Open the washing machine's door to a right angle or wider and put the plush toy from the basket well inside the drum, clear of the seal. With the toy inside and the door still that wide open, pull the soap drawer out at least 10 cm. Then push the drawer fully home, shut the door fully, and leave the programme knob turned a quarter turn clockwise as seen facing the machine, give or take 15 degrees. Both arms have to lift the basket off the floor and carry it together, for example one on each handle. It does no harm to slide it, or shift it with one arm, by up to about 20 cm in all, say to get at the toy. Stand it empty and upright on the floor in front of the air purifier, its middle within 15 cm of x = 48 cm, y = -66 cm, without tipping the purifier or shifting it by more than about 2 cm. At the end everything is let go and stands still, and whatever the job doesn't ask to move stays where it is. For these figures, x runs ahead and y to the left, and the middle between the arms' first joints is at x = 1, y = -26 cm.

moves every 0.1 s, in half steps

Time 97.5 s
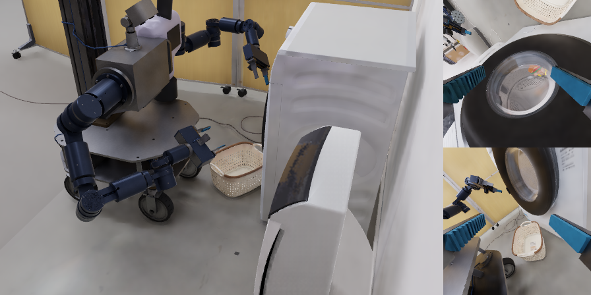C534 R493740630565515575559553438092e389737527 L547725724517559421559559556093e489695836

L498528524509500501500e493502505
L499510509e496500501
hold
hold
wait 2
L505516496503502501500e509502495
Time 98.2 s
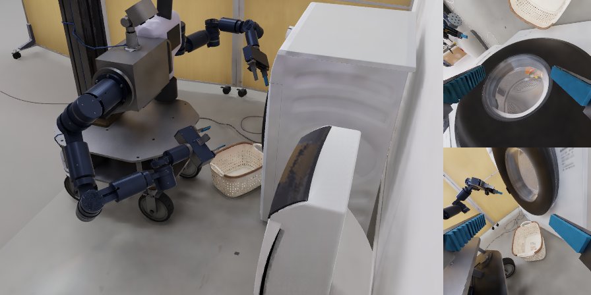C534 R493740630565515575559553438092e389737527 L547728726517561422559557557093e489695835

L520560486507508506500e531506475
L531616473512512510500e557514453
L530664465518516513500e571524432
L521702466524522512500e576536413
L506720472527524509500e572544402
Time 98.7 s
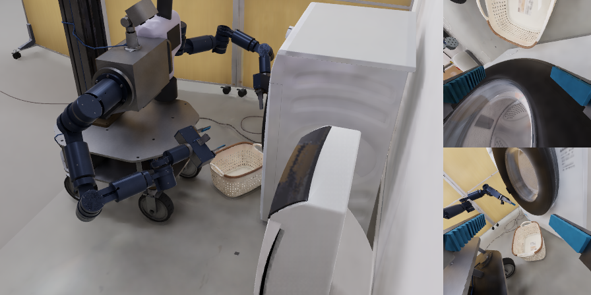C534 R493740630565515575559553438092e389737527 L554769720500574433564552557093e504701820

L491714482527526505500e558548399
L483688494527526503500e543548406
L480642499522522500500e528540423
L487582499513512499500e513524455
L493530498e504510483
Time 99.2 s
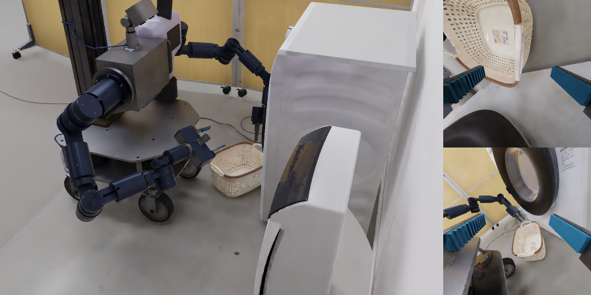C534 R493740630565515575559553438092e389737527 L551806718488585449573542553093e513711800

L497504499
hold
hold
hold
L500510494500500500460
L498520488500500500460
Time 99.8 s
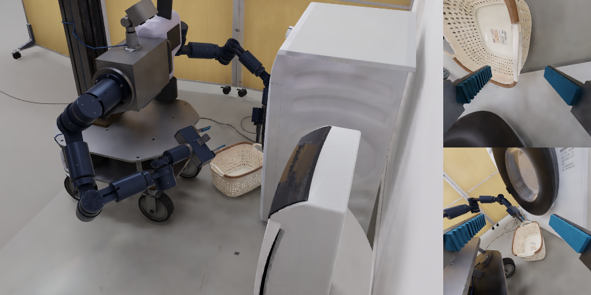C534 R493740630565515575559553438092e389737527 L551808718488585449573542553066e513712799

L495524487500500500468
L497524486500500500485
L496524484500500500495
L494524485
L495524487
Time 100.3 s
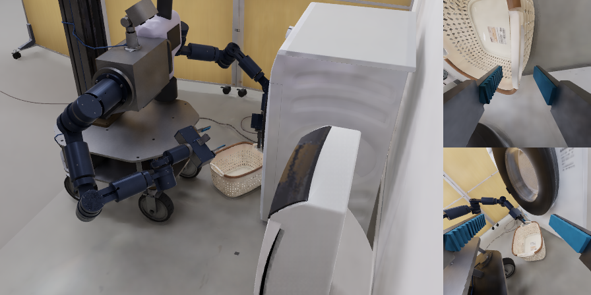C534 R493740630565515575559553438092e389737527 L550814714489585449573542553044e513716796

L497514493
L499504496500500500460
L500500500500500500460
L500500500500500500476
L500500500500500500492
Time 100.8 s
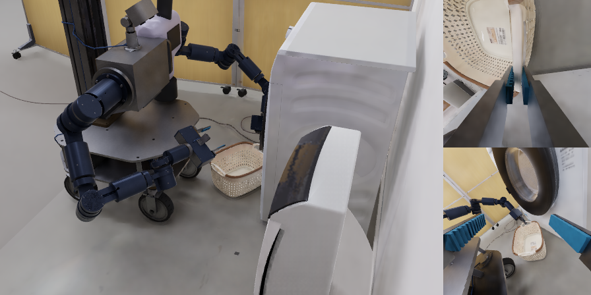C534 R493740630565515575559553438092e389737527 L550815713488585448573542553009e513716795

L500500500500500500492
L500500500500500500492
L500488500
L500476500
L499476498
L495488510500490500492
